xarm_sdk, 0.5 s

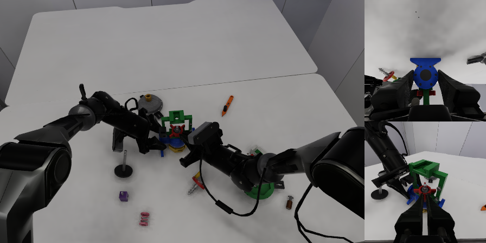R 415 -6 84, 75 57 -33, 61 -79 0, 4. L 440 64 45, 1 -65 -76, 100 1 0, 52. Camera 14 44 688, 60 -6 -80, -10 -99 0
right.set_servo_cartesian([415.1, -5.6, 83.8, 179.7, -70.7, 37.8])
right.set_gripper_position(35)
left.set_servo_cartesian([439.7, 64.0, 44.5, -179.9, 40.4, 90.7])
left.set_gripper_position(442)

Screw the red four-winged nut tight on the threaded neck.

right.set_servo_cartesian([410.1, 1.4, 80.7, 180.2, -70.4, 21.3])
right.set_gripper_position(0)
left.set_servo_cartesian([439.5, 63.9, 44.5, -179.7, 40.4, 90.9])
left.set_gripper_position(92)
